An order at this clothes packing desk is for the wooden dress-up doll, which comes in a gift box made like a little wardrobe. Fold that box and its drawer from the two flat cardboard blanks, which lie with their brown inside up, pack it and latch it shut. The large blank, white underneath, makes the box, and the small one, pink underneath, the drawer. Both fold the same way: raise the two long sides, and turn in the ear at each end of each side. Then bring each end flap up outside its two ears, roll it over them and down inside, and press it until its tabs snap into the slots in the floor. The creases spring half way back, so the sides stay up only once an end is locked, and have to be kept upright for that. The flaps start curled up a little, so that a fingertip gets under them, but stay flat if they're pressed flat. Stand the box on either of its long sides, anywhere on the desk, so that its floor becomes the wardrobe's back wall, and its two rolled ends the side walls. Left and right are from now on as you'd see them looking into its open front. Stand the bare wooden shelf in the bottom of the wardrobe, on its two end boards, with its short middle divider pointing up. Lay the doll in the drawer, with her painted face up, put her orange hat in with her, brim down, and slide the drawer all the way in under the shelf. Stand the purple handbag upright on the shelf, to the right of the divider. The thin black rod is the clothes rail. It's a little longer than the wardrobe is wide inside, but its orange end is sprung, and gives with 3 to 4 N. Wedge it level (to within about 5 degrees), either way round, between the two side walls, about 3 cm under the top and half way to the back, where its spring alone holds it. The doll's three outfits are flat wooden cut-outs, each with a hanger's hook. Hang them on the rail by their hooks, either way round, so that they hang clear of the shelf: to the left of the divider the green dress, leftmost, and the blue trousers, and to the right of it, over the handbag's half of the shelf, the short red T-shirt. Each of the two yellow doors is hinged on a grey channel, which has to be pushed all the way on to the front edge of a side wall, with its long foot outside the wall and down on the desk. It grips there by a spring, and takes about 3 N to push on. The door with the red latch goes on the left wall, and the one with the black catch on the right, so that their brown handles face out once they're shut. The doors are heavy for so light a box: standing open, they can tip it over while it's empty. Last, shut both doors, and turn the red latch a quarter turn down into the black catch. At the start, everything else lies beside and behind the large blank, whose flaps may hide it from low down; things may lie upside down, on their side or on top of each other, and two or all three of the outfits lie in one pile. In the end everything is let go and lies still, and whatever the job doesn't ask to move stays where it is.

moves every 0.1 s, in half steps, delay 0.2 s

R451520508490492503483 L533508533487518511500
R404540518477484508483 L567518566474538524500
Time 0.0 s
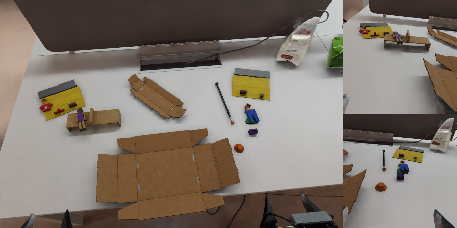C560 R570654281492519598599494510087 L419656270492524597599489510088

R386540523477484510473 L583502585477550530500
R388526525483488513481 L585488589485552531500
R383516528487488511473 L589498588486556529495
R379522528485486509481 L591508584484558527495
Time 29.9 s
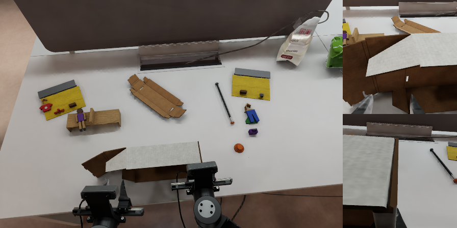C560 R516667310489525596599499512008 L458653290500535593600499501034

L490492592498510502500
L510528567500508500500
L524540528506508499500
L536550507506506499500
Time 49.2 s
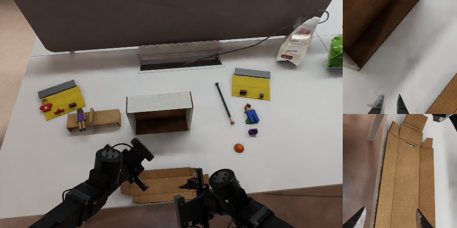C560 R502679280433571521486461591051 L473675311534571562566529431011

R501498510 L532532408463580487492
R501500506 L530530402464578479494
L522516432477550482500
L511500465489524489500
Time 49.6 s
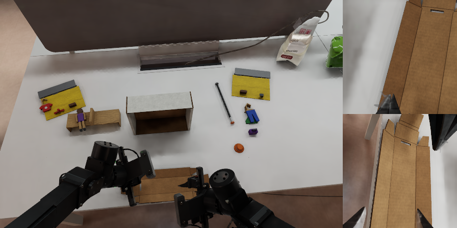C560 R502678281433571523488459591051 L479681297556579523526510404000

L519520490497508494500
L529552492496504496500
L523556492
L510540495
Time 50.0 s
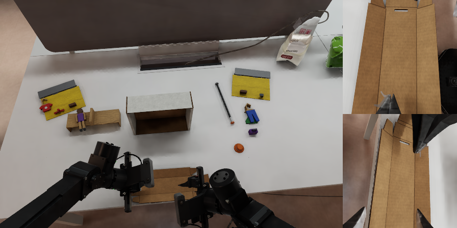C560 R502678282433571524489459591051 L483685291563577510512503401000

L504516498
L498512496
L493512491496500504500
L493512491496500504500
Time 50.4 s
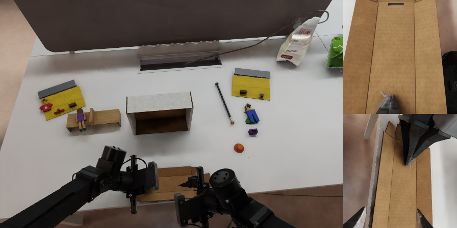C560 R502678282434571524489459591051 L486690291565575510511504401000

L493512491494500503500
L493512491494498503500
L493512491496498506500
L493512491496500506500
L495510492496500504500
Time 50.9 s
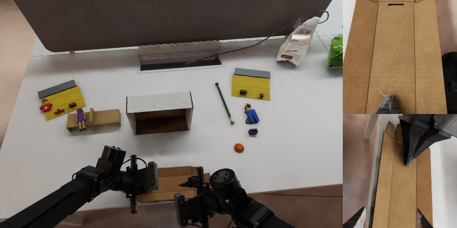C560 R502678282434571524489459591051 L486690291566575510511503401000

L495510492496500504500
L495510492496500504500
L495510492496500504500
L495510492
L495510492
L495508492
L495510492
L495510492
L495508492
R503528506500502500500 L495510492496500504500
R507558515500504500500 L495510492
R507544511 L495508492
R499522510 L495508492
R495516510 L495510492
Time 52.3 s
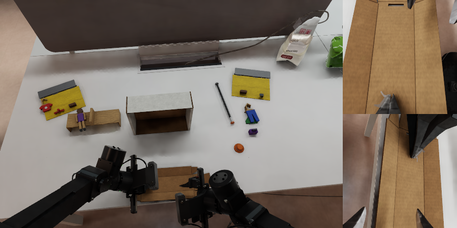C560 R504686283435572524490461591051 L486690291566575510511503401000

R497514514 L495508494
R496504522 L495508494
R494486522 L495510492
R496478522 L495508494
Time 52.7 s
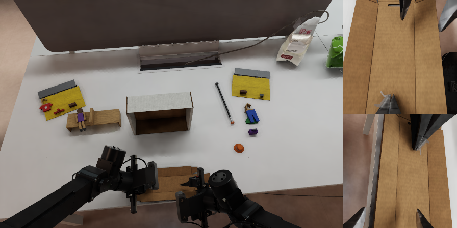C560 R504689284435572525491460591051 L486690291566575510511503401000

R496476524490500499491 L495508494
R496476528476500500491 L495508492
R497488516472500500486 L497508494
R498502500472500500490 L497508492
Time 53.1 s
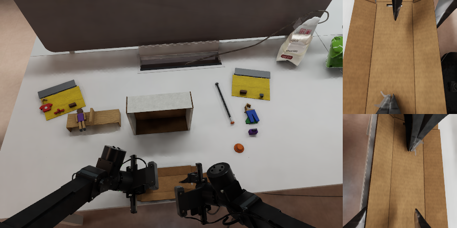C560 R503688287435574519490466594045 L486690292566575510511503401000

R498504498476500498486 L497508490
R500504498476500498490 L497508490
R500504494470500498470 L497508490
R501502488464500499474 L497508490
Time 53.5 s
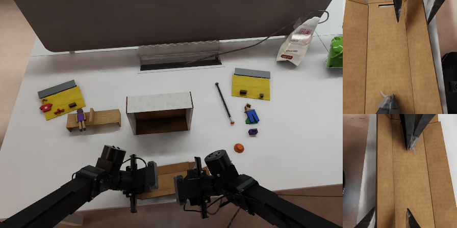C560 R503688287436577506490484598028 L486690292566575510511504401000

R501498492476500500489 L497508490
R505506486484500497494 L499508490
R505508484490500497495 L500486496495502508514
R505510484490500497495 L500468502495502512507
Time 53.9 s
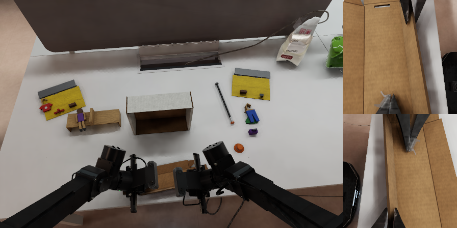C560 R503687287435576496490497599006 L485690292566575510511504401000

R505510484490500497495 L501458506497504510500
R505510484490500497495 L507450513502504502500
R505510484492500497495 L514444521506504497500
R505510486492500497495 L516450519509504493500
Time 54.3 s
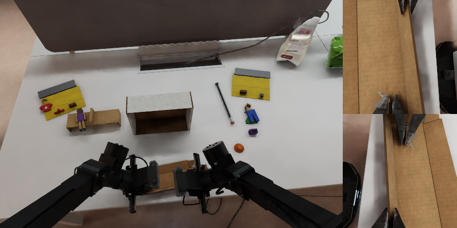C560 R503687287435576495490498599006 L483689290557582505511498401005

R503510490482500497496 L519458518503504490520
R505510492470500496496 L522462520497502492520
R504510494466500495496 L524464520491502491532
R507512493464500493496 L523468516489502491522
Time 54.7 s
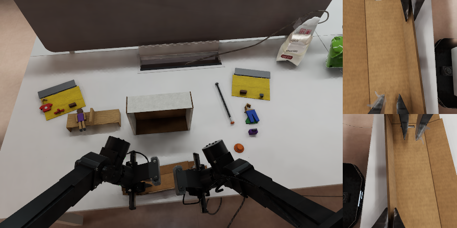C560 R502687287435575490490504599005 L483686292554584503510497401017

R507512491477500492496 L521468514489502489533
R509512491491500493497 L523468514489500489523
R508514497501500492497 L525466514487500489533
R508512503505500492498 L525466512487500489522
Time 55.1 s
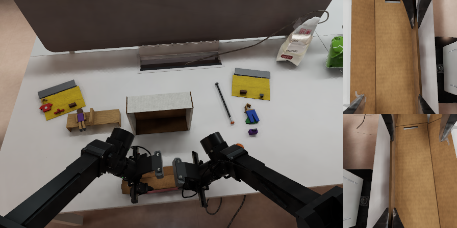C560 R502687285435572476490522597003 L484685293551586495510488401059

R508512505505500492498 L523468510493500487512
R508514505505500492498 L521470508499500486500
R508512503505500492498 L521472510503500484500
R508512503505500492498 L521472512505500484500
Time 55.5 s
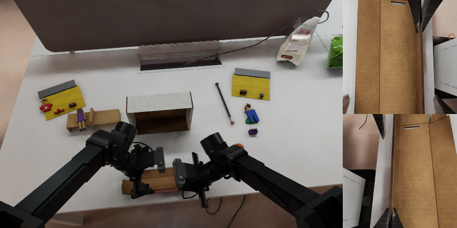C560 R502687284435572476489523597003 L484684293550586487510480403086

R508512505504500494498 L521472514505500484500
R508510505504500494498 L515476511505500488500
R508510503503500492498 L509484509503500492500
R508510503503500492498 L504490504
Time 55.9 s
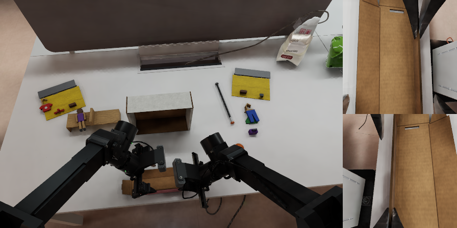C560 R502687284435572476489523597003 L486682294553584487509479403086

R508512503503500492498 L502494502
R508512503502500494498
R508510503502500494498
R506510502502500494498
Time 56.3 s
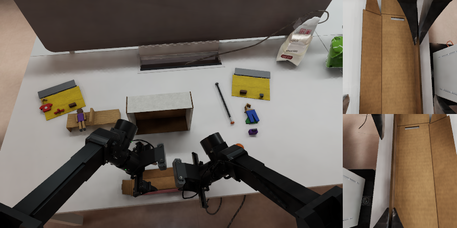C560 R502687284435572476489523597003 L487681294555583488509480402086

R508510503502502494498
R508510503502502494498 L498522504500496500500
R506510502502500494498 L496544506500492500500
R508510503503500492498 L498548506500494500500
R508510503503500492498 L500542506
R508510503502502494498 L500526504
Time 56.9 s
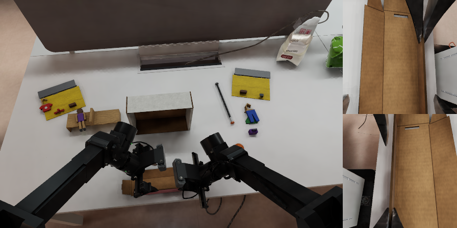C560 R502687284435572476489522597003 L487684295556582490511481403086

R508510503500502494498 L498516502
R506510502500502494498 L498512498498500502489
R508510503500502494499 L499512492496500502489
R506510502500502494499 L499510492506500502490
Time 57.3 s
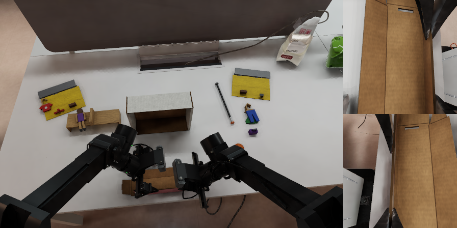C560 R502687285435572476489522597002 L487687295557582490512480403084

R506510500500500494499 L498506496518498505495
R506510500500500494499 L498502498521498508493
R506510502500502494499 L498502496521498508494
R506508499524502496499 L499502492524500506488
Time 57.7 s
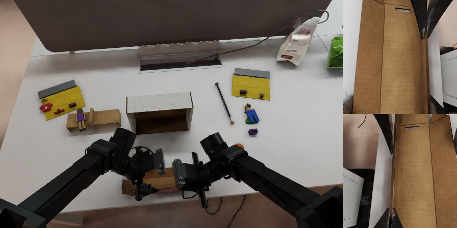C560 R502687285435572476489522597002 L487688294557582494512485402073

R506508497548502496499 L499502490526500506490
R506506500539502495519 L499506490516498505485
R505506506519502494519 L497508492507496507489
R495490508504500504513 L496508498501496506494
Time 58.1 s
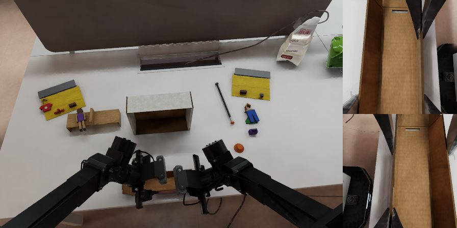C560 R503688284436576489489506599005 L488686292556582506511499401061

R487478515507498511500 L494510501501498506500
R506452521508498503508 L492516499502498498504
R526424524508500497508 L488524499503500490500
R535426533509498493524 L488530499501500484500
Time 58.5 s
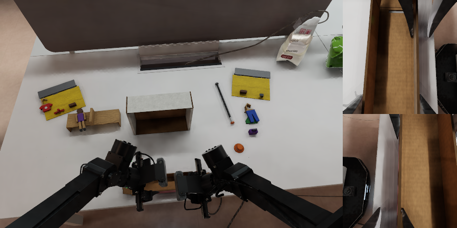C560 R505691283440579490490505599020 L488686291556583508512501401054

R533444539509496493520 L488534501501500482500
R533462537507494491529 L490530501501500492500
R535466539505496490520 L494520500
R514470529506496500511 L496512500502500502490
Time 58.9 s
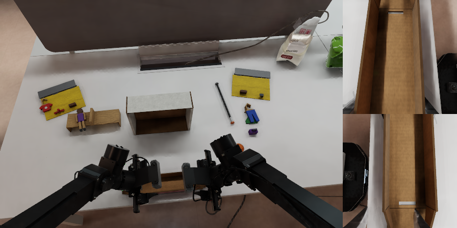C560 R516684288452587492493505600050 L487689291566575509512501401059

R493474517507496509500 L496512500502500504490
R479474512507496515500 L496512500500500504494
R479474514507496515500 L496512500
R479474514507496515500 L496512500
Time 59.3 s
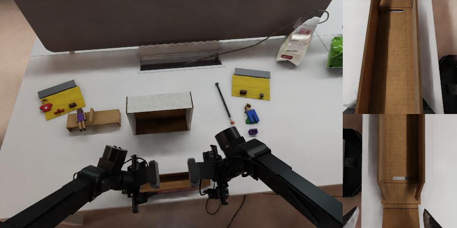C560 R522683290459591492493506600066 L487690291567574509513501401053

R479474514507496515500 L496510500
R481476510505498514500 L496510500500500504506
R487482509503498510500 L496510500
R494488505503500506500 L496508500
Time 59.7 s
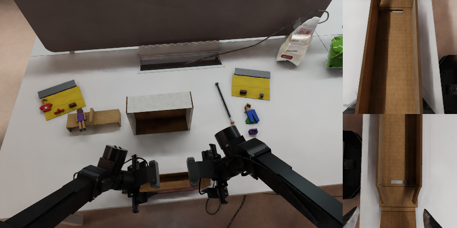C560 R520682291457590492491505600066 L487690291567574509512501401053

R496494502 L494508498
L494508498
L494508500
L494508498
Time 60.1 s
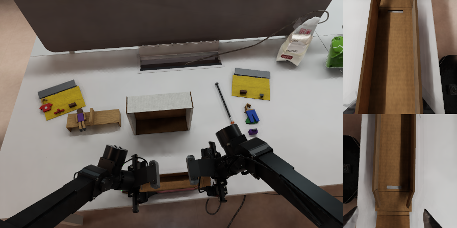C560 R519680292454588494491502600066 L487690292567574509512501401053

L496506500
L496508500
L494508500
L494508498
L496508498
L494508500
R494510503500498500500 L494506500
R490520505500494500500 L496506498
R490542505 L494508498
R496558504 L494508500
R500542502500500498460 L496506500
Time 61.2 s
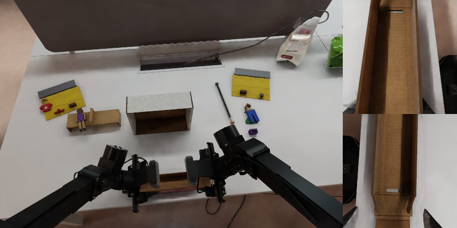C560 R518682292453588493489502599066 L487690292567574509512501401053

R500518502500500498460 L496506498
R500504504502500500469 L494508498
R500504500500500500488 L496506500
L496506500
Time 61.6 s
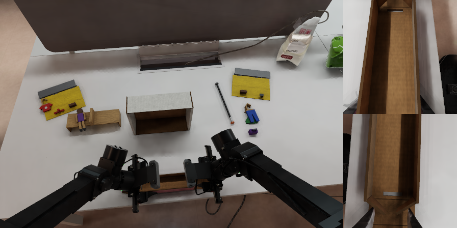C560 R518688293454588493489502599029 L487690292567574509512501401053

L496506498
L496506498
L496506500
R502472500494506500507 L496506500
R506442500488514501507 L496506498
R518448499470540503500 L496506498
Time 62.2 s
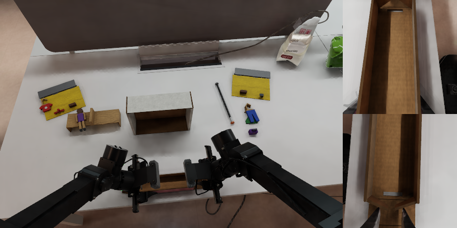C560 R518688293454588493489503599023 L487690292567574509512501401053

R530472498455562504500 L496506498
R537494495444574501492 L496506500
R536496497442576503492 L496506498
R534496497441578505491 L496506498
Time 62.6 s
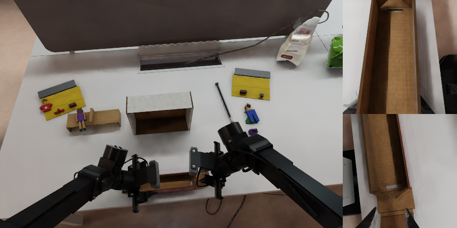C560 R520681293450586489515521597026 L487690292567574509512501401053

R534498497441578505494 L496506500
R534500497440578503492 L496506500
R532498497442578503495 L496506498
R532496499442578503495 L496506498
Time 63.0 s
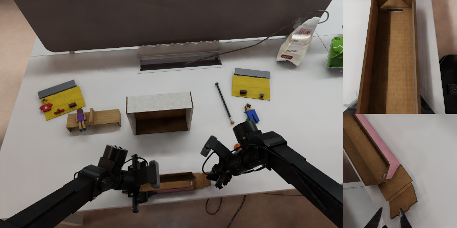C560 R526680292442580487555551567015 L487690292567574509512501401053

R532494501441578505500 L496506500
R520494500464550503500 L496506498
R508496499484522501500 L496506498
R500496500496506500500 L496506498
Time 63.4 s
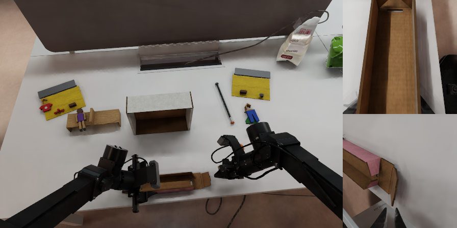C560 R530679292435575489573566515007 L487690292567574509512501401053

R500496500 L496506500
R500496500 L496506500
R502496500 L496506498
R502496500 L496506498
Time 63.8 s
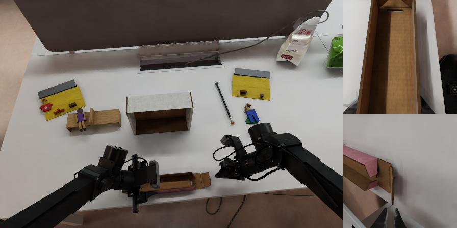C560 R531679292434574490574567508007 L487690292567574509512501401053

L496506500
L496506500
L496506498
L496506498
L496506500
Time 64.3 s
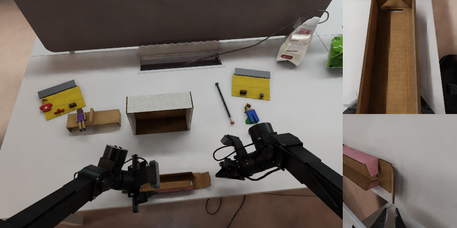C560 R531678292434574490574567508007 L487690292567574509512501401053

L496506498
R496530500 L496506498
R492560497 L496506500
R488570497 L496506498
R464544497 L496506498
R442520499 L496506500
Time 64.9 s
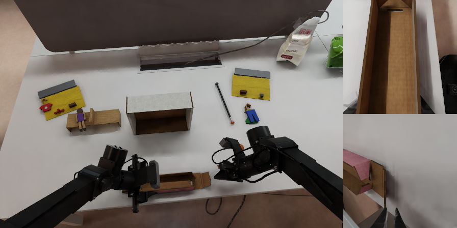C560 R530684292434574490574567507007 L487690292567574509512501401053

R442502499502500496500 L496506500
R458496499501502492500 L496506498
R472492500501502486505 L496504500
R472486502503502484505 L496506500
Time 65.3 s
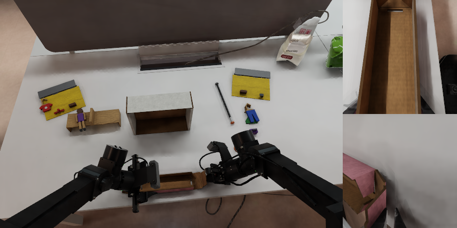C560 R521687291435575489575566508007 L487690292567574509512501401053

R480486500501502486509 L496506498
R484486499501500488507 L496506498
R484486499500500494510 L496506500500498504514
R480484498502500498507 L496506500
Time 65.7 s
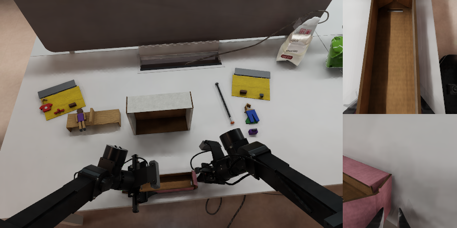C560 R517685291442581490580559508015 L487690292567574509512501401053

R472494498500500498505 L498500498498498500495
R468502497 L499500490496500500488
R472508498 L500500494498500500491
R488516501501502482500
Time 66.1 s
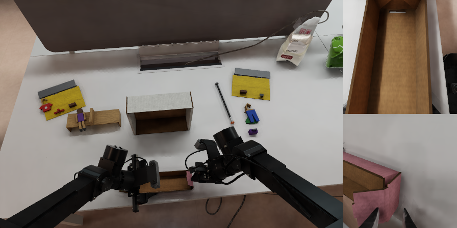C560 R514683290443581491581558508024 L487691292566575510513502401061

R498518504505502466500
R504520502506502456500
R508522501504502454500 L498500500500500500507
R512522501502502456495
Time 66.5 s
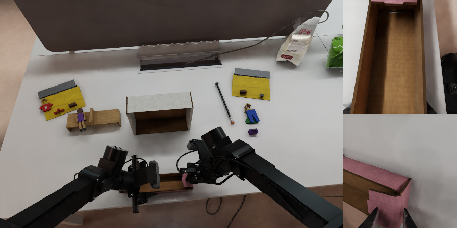C560 R510684290452588492587548510025 L487691291566575509512501401055

R514522501503502460495
R514520499503504464495
R512520499503502464500
R512520499503502464500
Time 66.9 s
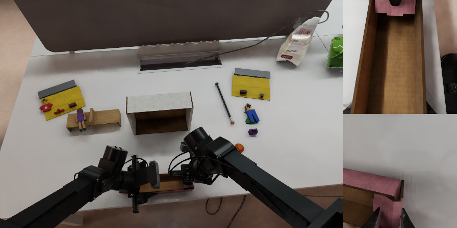C560 R511686290474596494596526511020 L487691291566575509512501401055

R514522499503502462500
R518516499502502474481
R522510500501502484482
R514508501499500492493
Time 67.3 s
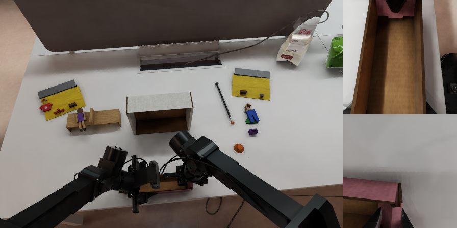C560 R512688291492600495599508511013 L487691291566575509512501401055

R512506499499500494493
R512506499500500494493
R512506499
R512506499
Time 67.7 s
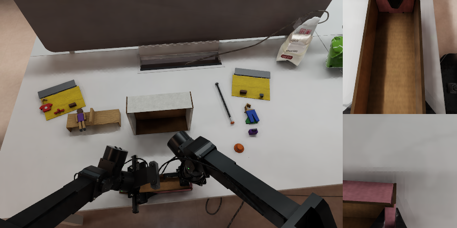C560 R512689291494600496599506510008 L487691291566575509512501401054

R512506499
R512506499
R510506501
R510506499
R510504499
R508504501
R508504499
R508504499
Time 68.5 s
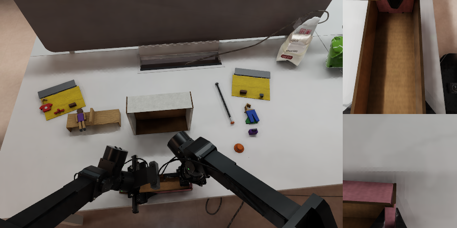C560 R512689291495600496599506510008 L487691291566575509512502401054

R508504499
R508504501
R508504499
R508504499
R508504501
R508504499
R508504499
R508504501 L496496500500500500514
R508504501 L494492501500502500512
R506504499 L474458498499504512507
L456426496498504522500
L456428500501502518500
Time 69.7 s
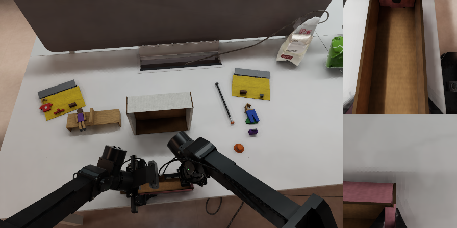C560 R513689291496600497599504510008 L484691291563577508512500401065

L468454501503504508500
L478478498502504504500
L488476505504504500500
L495472510508502499500
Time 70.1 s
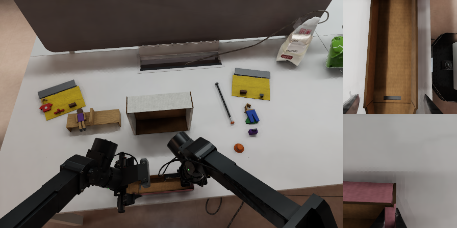C560 R513689291497600497599504511008 L474684289550586505512499401065

L497474510508502497500
L499476512506502497500
L499478510506502497500
L499476512506502495500
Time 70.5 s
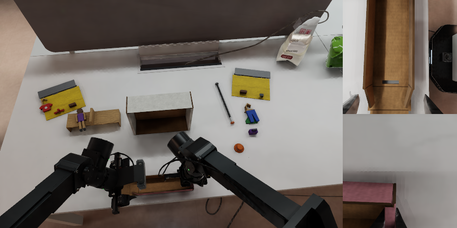C560 R513689291497600497599504511008 L470682288546589505512499401065

L503478512506502495500
L509480513507502493500
L513480513507502491500
L515480513507502489500
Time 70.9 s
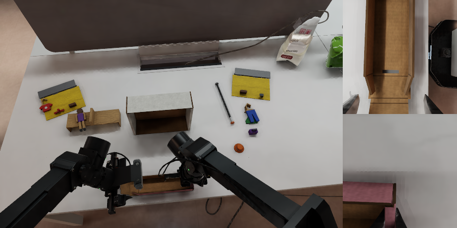C560 R513689291497600497599504511008 L467682288543590504512499401065

L517480513507502489500
L517480513507502489500
L515482511507502491500
L509488507504502494500
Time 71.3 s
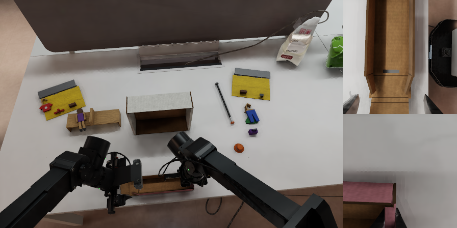C560 R513689291497600497599504511008 L467682288543590504512499401065

L506494504
L504498502
hold
hold
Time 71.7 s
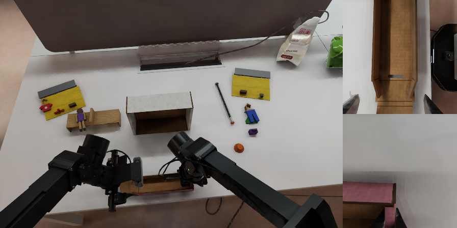C560 R513689291497600497599504511008 L468680290546589506511501401065

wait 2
L502508498
L504516496
L504540496
L502560498
